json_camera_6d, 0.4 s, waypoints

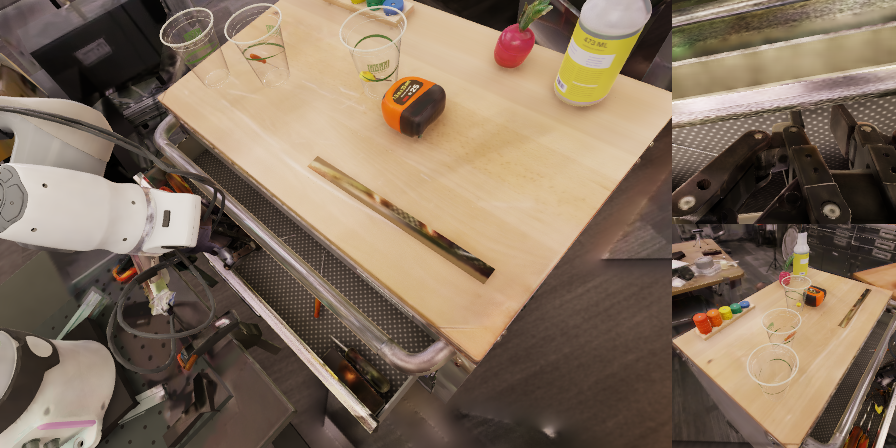R -141 25 655, 54 15 82, -54 -69 48, 27. Camera 451, -20 -46 -86
{"arm": {"position": [-0.141, 0.025, 0.655], "rotation": [-0.645, 0.705, 0.294, -0.536, -0.692, 0.484], "gripper": 0.027}}

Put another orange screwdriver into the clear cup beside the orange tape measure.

{"arm": {"position": [-0.141, 0.031, 0.660], "rotation": [-0.651, 0.700, 0.293, -0.526, -0.695, 0.490], "gripper": 0.027}}
